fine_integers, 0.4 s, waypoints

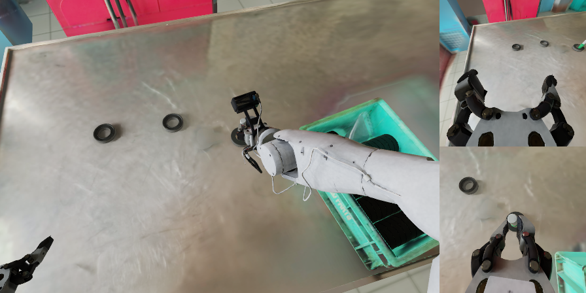R 655 -225 112, 79 10 -60, 13 -99 1, 17. L 456 349 214, 94 -25 -24, -26 -97 -1, 120. Camera 230 -25 791, 48 -14 -87, -28 -96 0
65522,-22502,11238,-27588,-1856,-13799,1701,45587,34900,21369,23437,-3223,18288,12020

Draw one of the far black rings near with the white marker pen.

63339,-21708,12029,-27508,-1873,-13788,0,45588,34900,21369,23437,-3223,18288,12020
